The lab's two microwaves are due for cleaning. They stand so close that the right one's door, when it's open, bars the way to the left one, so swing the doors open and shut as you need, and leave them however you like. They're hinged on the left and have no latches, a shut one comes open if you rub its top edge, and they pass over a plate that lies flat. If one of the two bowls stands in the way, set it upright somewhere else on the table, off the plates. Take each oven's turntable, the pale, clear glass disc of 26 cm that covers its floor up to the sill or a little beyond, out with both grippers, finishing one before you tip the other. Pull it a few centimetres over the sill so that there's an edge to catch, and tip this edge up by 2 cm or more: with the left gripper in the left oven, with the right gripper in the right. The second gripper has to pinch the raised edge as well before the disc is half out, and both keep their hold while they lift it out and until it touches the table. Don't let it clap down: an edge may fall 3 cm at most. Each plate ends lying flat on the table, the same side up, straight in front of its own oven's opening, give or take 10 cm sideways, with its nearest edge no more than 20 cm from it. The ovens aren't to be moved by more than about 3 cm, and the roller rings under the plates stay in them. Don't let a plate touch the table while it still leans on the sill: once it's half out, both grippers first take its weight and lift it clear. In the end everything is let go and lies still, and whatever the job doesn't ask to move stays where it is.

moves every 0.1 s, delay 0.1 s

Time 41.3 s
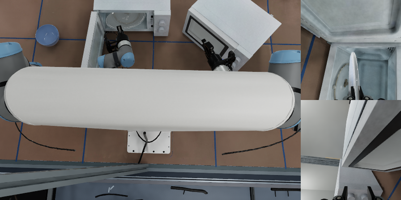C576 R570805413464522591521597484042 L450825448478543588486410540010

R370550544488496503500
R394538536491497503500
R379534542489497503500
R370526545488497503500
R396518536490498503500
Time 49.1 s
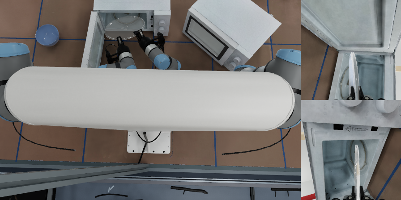C576 R476819435452544576516589458011 L451819425473543586484410540010

R501500483 L503500481
R501499483500498500490 L503499480
R501499482 L503499480500498500490
R502499481500498500490 L503499478
R501499484 L503499481
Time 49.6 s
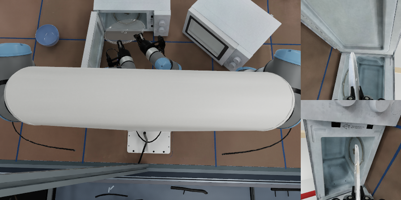C576 R476819429450544575517589458011 L452820419472543586483410540010

R502499483500498500490 L503499480501498500490
R502500482 L503499479
R502500481500498500490 L504500478500498500490
R501500484 L503500481
R501500483501498500490 L503500480500498500490
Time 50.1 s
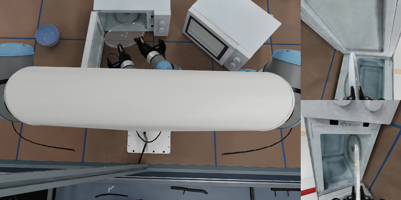C576 R477820423449545573517589458011 L452820413470543585483410539010

R501500483 L503500480
R502501481501498500490 L504500478500498500490
R502500485 L503500482
R502503484 L503502481
R501505484500498500490 L503505481500498500490
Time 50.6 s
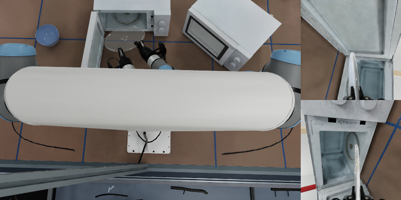C576 R477820418448544573518589459011 L453820407468543585482410539010

R501507483 L503507480
R501511484 L503510481
R501513484500498500490 L503513482
R501515485 L503515483500499500490
R501514489 L503514486
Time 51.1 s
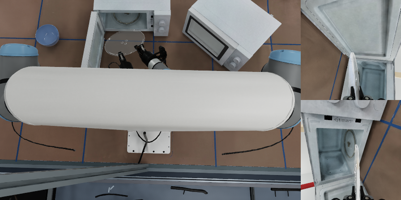C576 R477822413446544572519589459011 L453823402467543584481410539010

R501515490499499499490 L503515487499499500490
R500516490 L502516488
R500516491 L502516489
R500518492499499499490 L502518490499499499490
R500520493 L502520491
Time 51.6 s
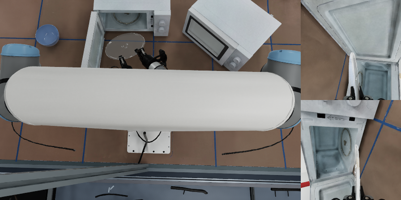C576 R477827410446545571520589459011 L454828398466543584481410539010

R500521495498499499490 L502521493498499499490
R500521496 L501521495
R500522497 L501521496
R499522497498499499490 L501521496498500499490
R500522496 L501522495497500499490
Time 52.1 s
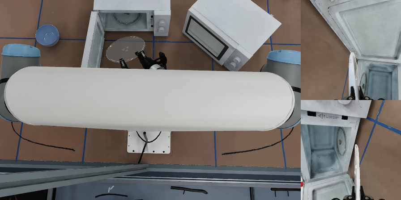C576 R478834408446547570521588457011 L454834396466545583480411540010

R500523495498499498490 L501523494497500499490
R500523494498499497490 L502523493497500499490
R500524492498499497490 L502524491496501500490
R500520493499499497490 L502520492497501500490
R500520493498499497514 L502520492496501500514
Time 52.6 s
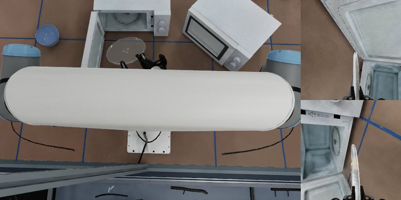C576 R478840406446549569523587456012 L454841395467548581479412543011

R500520493498499496500 L502520492496500500500
R500518494498499497496 L502518493496500500500
R500519494498499496509 L502518493496500499511
R501517495498499496506 L502517494496500499507
R501516496498499496500 L502515495497500499500
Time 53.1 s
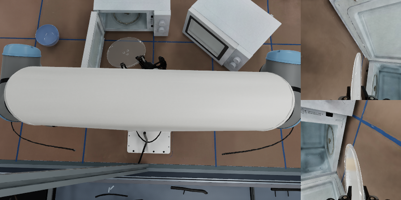C576 R478845404447552567526585455020 L455845393467550580479414546024

R500513497498499497506 L501513496
R500513497498499497508 L500512496497500500500
R500512498499500497500 L500511496497500500500
R500511498499500497500 L500511496497501500500
R500511498499500497500 L500510497497501500500
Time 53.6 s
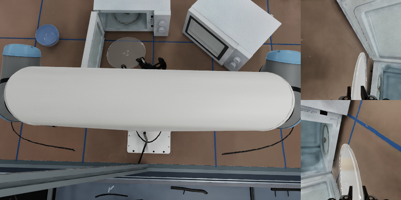C576 R479849403448555566530583454023 L455849392467553578478415548023

R500508499 L500508497
R500508499499500498500 L501508497498500499505
R499507499499500498500 L500507498498500499505
R499507499499500497500 L500507498498500499505
R499507499 L500507498497500500505
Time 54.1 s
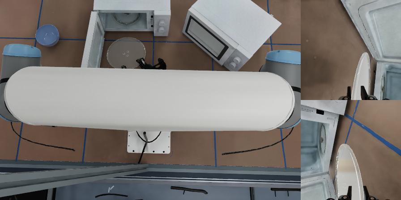C576 R479852403450557565532582453025 L455852391468555577478417551026

R499507499 L500506498
R499506500499500498500 L500506498
R499505500 L500505499
R499505500499499498504 L500504500499500499500
R499504500 L501504500
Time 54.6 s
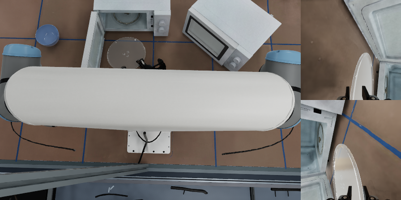C576 R479853402451559565534581452025 L455854390468557576478418552028

R499504500 L501503500498500499500
R499504501499500498500 L500504500
R499504501 L499504500
R499504501 L499504500
R499504501 L499504500
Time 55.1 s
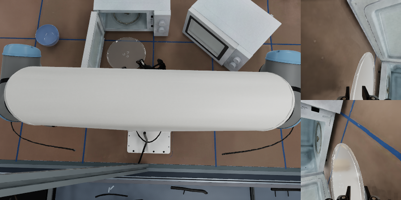C576 R479855402452560564535580451029 L456855390469558575477419554028

R500504501499500498500 L499504500499500500500
R500504500 L499504500
R500504500 L499504500
R499502501 L499503500
hold
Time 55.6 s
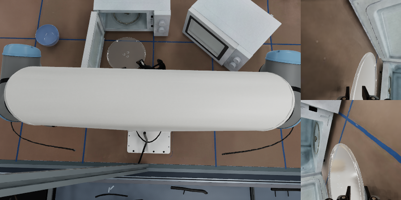C576 R479856401453561563536579451029 L456856390469559575477419554028

hold
hold
hold
hold
hold
hold
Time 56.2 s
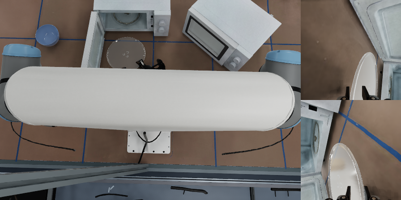C576 R479856402453561563537579451029 L455856390469559575477419554028

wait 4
R503500495499500499500 L502500495498500499500
R506500492498500498500 L504500491496500498500
R509500488497500497500 L506500487495500498500
R511501484496500497500 L509499484494500497500
R512501483495500496500 L510500481494500497500
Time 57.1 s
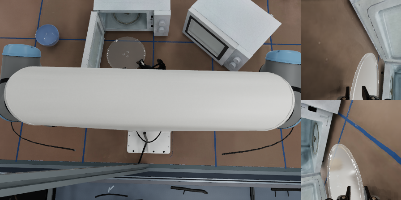C576 R480856401454563563537578450029 L456856389469561573477421556028

R513501483495500496500 L510500480494500497500
R513501482495500496500 L510500480494500497500
R513501482495499496500 L511499480494500497500
R528487495494502495500 L505483493494499496500
R542472507493506494500 L500466506494498495500
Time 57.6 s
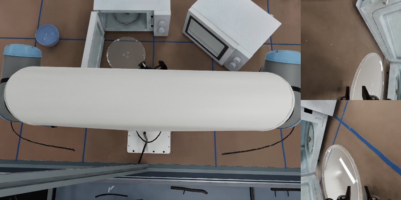C576 R484856396457568559541573445029 L458856383471566569474425561028

R556459519492509494500 L493451519493497495500
R566449528491511493500 L487441529493496494500
R554459523493509495494 L488452524495497495495
R556456525493509494494 L485450526495497495495
R558454526493510494494 L483448528495497495495
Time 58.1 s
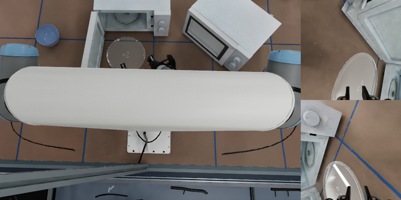C576 R498845401465574557540567437029 L456844388472572564469430565028

R564449529492511493489 L478443532494497495490
R569445532492512493493 L474439535494496494495
R555456524494509494491 L479452527495497495491
R557455525493509494491 L476451528495497495491
R558454526493510494494 L473450529495497495495
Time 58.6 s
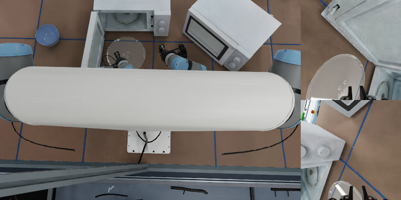C576 R516831409476581554537559428019 L450828398473577558464436568019

R564449529492511494491 L468445533494497495491
R569445531492512493494 L463441536494497494495
R555456524494509495491 L471454528495497495492
R556455525494509495491 L468453529495497495492
R558453526493510494494 L465452529495497495495
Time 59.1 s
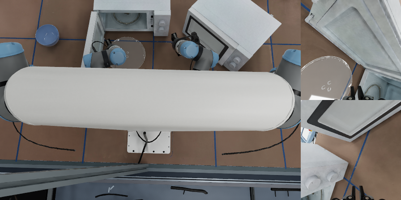C576 R536815418487586550531551420009 L440812408475582552458443570010

R564449529492511494491 L458447533494497495491
R568444531492512493494 L453443536494497494494
R553456524493509495494 L462455528495497495494
R555454524493509494495 L459454529495497495494
R556453525493509494500 L456453531495497495500
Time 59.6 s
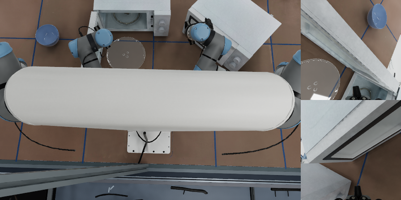C576 R554801426498590544525543413000 L428797418478586546453449572001

R562448529493510494500 L449449534494497494500
R567443531492511493500 L442446538494497494500
R553455524494509495500 L454457529495497495500
R554454525493509495500 L451457530495497495500
R557453526493510494500 L447456532495497495500
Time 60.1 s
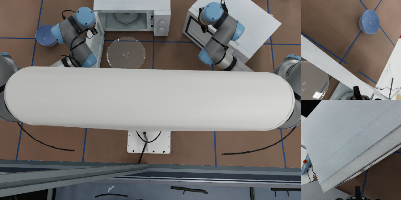C576 R570787433507593537519535408000 L415785427481589541448455573001

R545464521494508495500 L458465525496498496500
R533474514496506497500 L470475518497499497500
R519485508498503498500 L483485511
R509492503 L492492506
R504496501 L497496503
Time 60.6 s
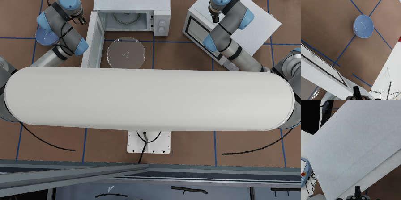C576 R582778438513594532514530406000 L403776434483591537445460574001

R502498500 L499497502
L500498501
hold
hold
hold
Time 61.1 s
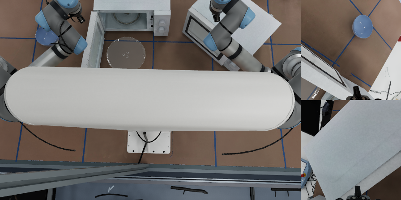C576 R583777439514594532514530405000 L403775435483592537445461574001

hold
R499505500 L501507500
R499510500 L501513500
R499515500 L501519500
R500519500 L500524499
R501518501 L500521499
R501519501 L500522499
R501519501 L500523499
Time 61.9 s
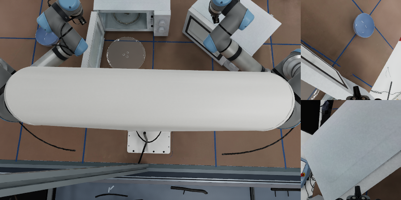C576 R583780439513594532514530406000 L403779435484591537445460574001

R501520501 L500524500
R501521500 L500526500
R501519500 L499522500
R501518500 L499522499
R501518500 L499521499
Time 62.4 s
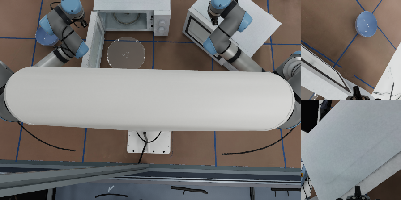C576 R583785439513594532514530406000 L403785435484591537445460574001

R501517500 L499520499
R501517500 L500520499
R501516500 L500519499
R502515500 L500517499
R502512500 L500515499
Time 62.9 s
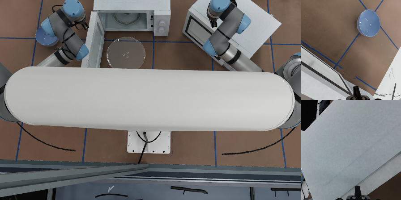C576 R583790439513594532514530406000 L404791435484592537445460574001

R502511500 L499514500
R501511500 L499513500
R501510500 L499512499
R501510500 L499511499
R501509500 L499510499
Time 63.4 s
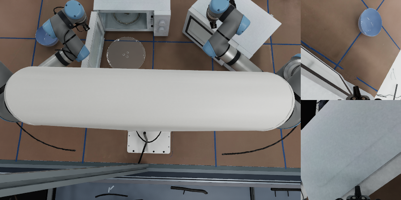C576 R583793439513594532514530406000 L404795436484592537445460574001

R501509500 L499510499
R501508500 L499509499
R501507500 L500508499
R501507500 L500508499
R501506500 L500507499
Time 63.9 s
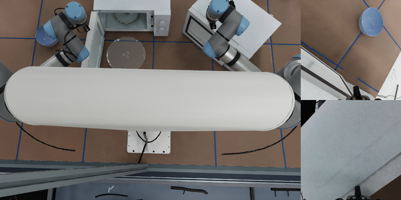C576 R583794439513594532514530406000 L404797436484592537445460574001

R501506500 L499507499
R501506500 L499507499
R501506500 L499507499
R501506500 L499506499
R501506500 L499506499
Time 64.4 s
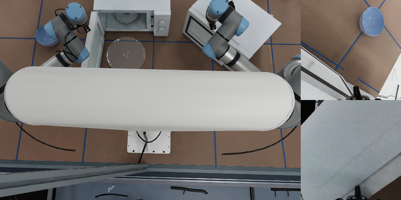C576 R583796439513594532514530406000 L404798436484592537445460574001

R501506500 L499506499
R501506500 L499506499
R502506500 L499506499
R502506500 L499506499
R502505500 L500505499
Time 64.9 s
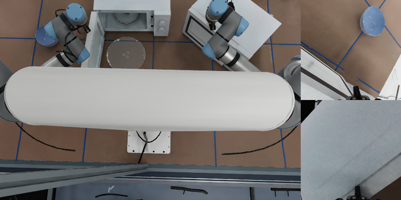C576 R583797439513594532514530406000 L404799436484592537445460574001

R501504500 L500505499
R501503500 L500504499
R501503500 L499503499
R501503500 L499502499
R501503499 L499502499
R501503499 L499502499
R501503499 L499502499
R501503499
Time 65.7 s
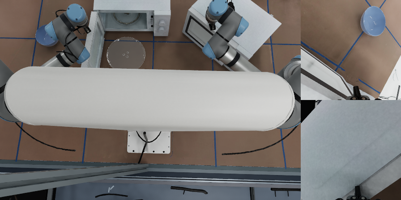C576 R583797439513594532514530406000 L403800436483592537445461574001

R501503499
R501503499
R501503499
R501503499
R500503498 L506499499500499499500
R500503498499501500500 L512499498
R499502497 L518499496500498498500
R499502496 L518499496
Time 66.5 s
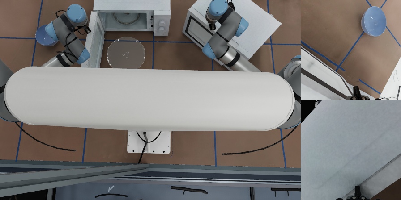C576 R583797439513594532514530406000 L405801435484592536445461573001

R496502494499502500500 L520499495500498498500
R494502492 L521498494501497498500
R492503491500503501500 L523498493501497497500
R491503490500503501500 L524498492501496497500
R490503490500504501500 L525498492500496496500
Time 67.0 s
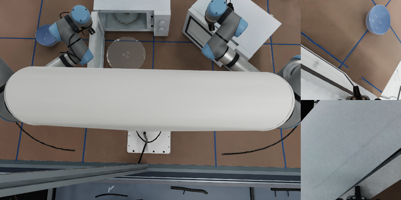C576 R582797438514594532512530405000 L410801434484592536442462572001

R491503490500503501500 L523498493500496497500
R490502490499503500500 L523498495500496497500
R490502490499503500500 L524498496500496497500
R490502490499503500500 L525498497500496496500
R489502490500504500500 L526498498500496496500
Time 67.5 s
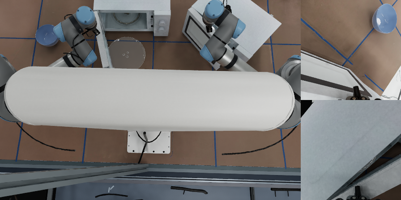C576 R579797436514594532509531405000 L416801432486592535438464569001

R489503490500504501500 L526499499500496496500
R489503491500504501500 L525500499500496497500
R489503491500503501500 L525500501500496497500
R489503491499503501500 L525500503500496497500
R488503492499503500500 L525499506500496497500
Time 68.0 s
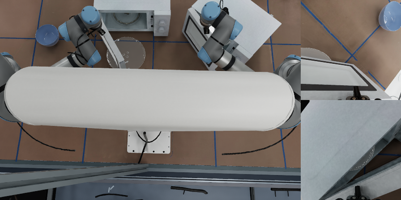C576 R576797434514594532505532405000 L424800431487593535434466567001

R488503492499503500500 L525499507500496497500
R488502492500503500500 L525499508500496496500
R488502492500503500500 L525499507500496496500
R488502492500504501500 L524500509500496496500
R487503492500504501500 L523499511500495496500
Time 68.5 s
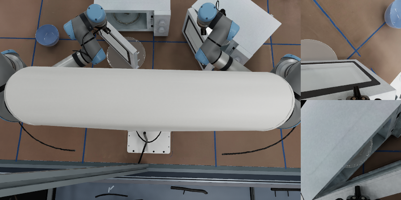C576 R572797432515594532502532405000 L431800433489593534430468564001

R486503493499504501500 L522499514500495496500
R486503493499504501500 L522499515500495496500
R486503493499504500500 L521499516501495496500
R488503494500503500500 L517498515501496497500
R489503495 L515498516501496497500
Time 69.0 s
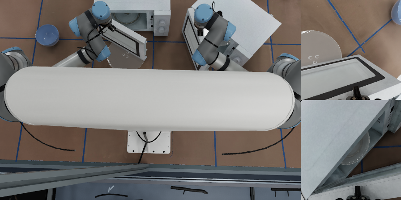C576 R567797430515594531498532405000 L438801437491594534425471560001

R490503496500503500500 L514498517500496497500
R490503496 L512498517500496497500
R491503496 L511497517500497497500
R492503497499503500500 L510497517500497497500
R492503497 L509497516501497497500
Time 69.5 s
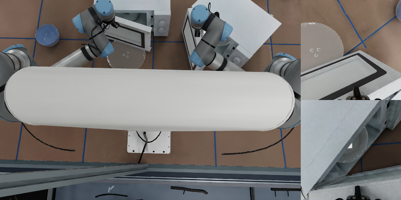C576 R565797429515594531496532406000 L441801441492594534422473557001

R493503497 L509497514501497498500
R494503497 L508498513501497498500
R495503497500502500500 L507498512
R496503498 L505498509
R496497498 L503488503
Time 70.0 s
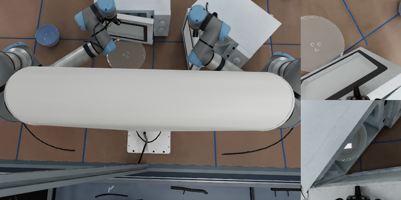C576 R562797429516594531494532406000 L444801444493594534420474555001

R496491498 L502477496
R497491498 L501478495
R497491499 L501481495
R498492500 L501487497
R499495500 L500492499
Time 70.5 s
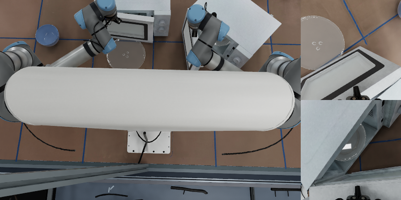C576 R561796428516594531493532406000 L444797444493594534420475554001

R500497500 L500494500
L500496501
L500497501
hold
hold
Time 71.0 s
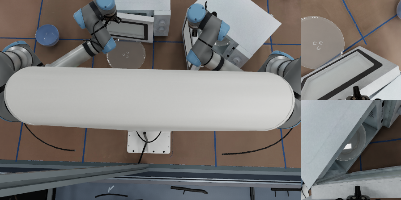C576 R561794428516594531493532406000 L444795444493594534420475554001

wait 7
R506501501 L506501499500499499500
R511501502 L512500498
R517501502 L518499497500499498500
R521500503 L523499497500499498500
R523499503 L524498496501498498500
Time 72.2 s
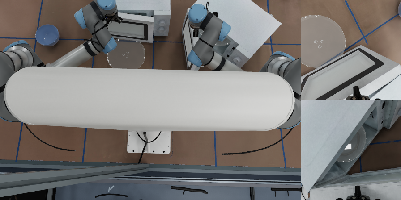C576 R564795429516594531493532406000 L447795443494594534419476553001

R521499503 L521498497
R516504502 L521498497501498498500
R511510502 L522498497501498497500
R508516501 L523498496501498497500
R505515501 L520498497501498497500
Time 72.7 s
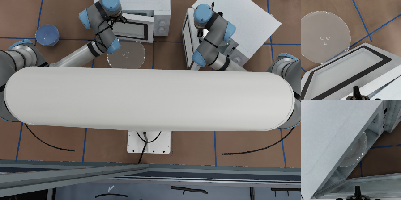C576 R569797429516594531493532406000 L453794443496594535417477551001

R497512500 L521498497501498497514
R489508499500502501500 L521498497501498497507
R483504499500503501500 L523498497501498497507
R478502498500504501500 L524497497501498497507
R476501498500505501500 L525497496501498496500
